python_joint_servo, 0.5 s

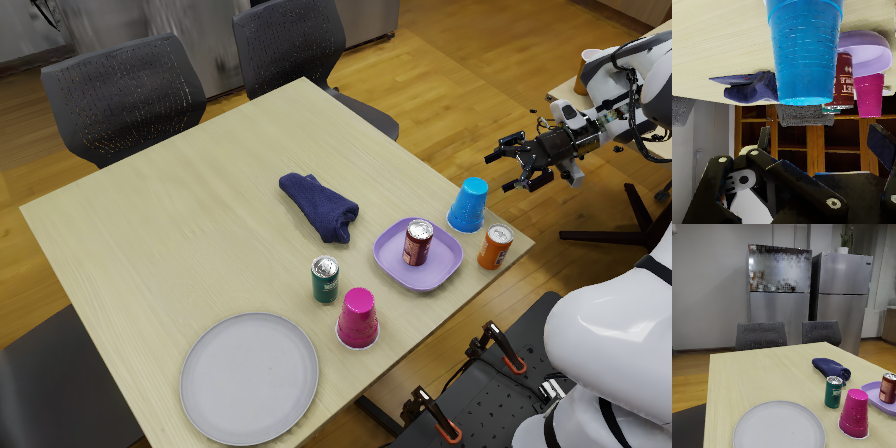R joints -70 52 10 -87 42 93 -146, 430 -383 153, 43 80 -42, -88 47 -2, 87. Camera 79 390 907, 48 -42 -77, -66 -75 0
arm.servo_j([-1.226, 0.912, 0.176, -1.517, 0.736, 1.617, -2.546])
arm.gripper.move(0.087)

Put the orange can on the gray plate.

arm.servo_j([-1.105, 0.458, 0.142, -2.028, 0.593, 2.028, -2.567])
arm.gripper.move(0.088)
